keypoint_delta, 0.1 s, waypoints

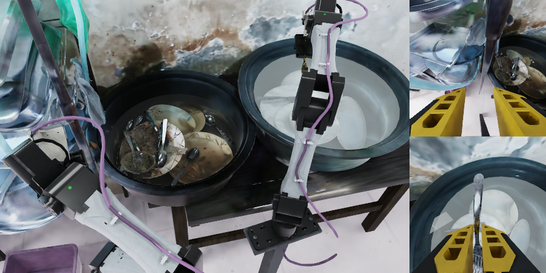R 326 689 955, 2 81 59, 100 0 -3, 8. L -313 634 475, -27 55 79, 94 -2 34, 39. Camera 945, 0 76 65, 100 0 0

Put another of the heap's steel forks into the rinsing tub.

R543506525491500498478500502 L500499500504501502496501499
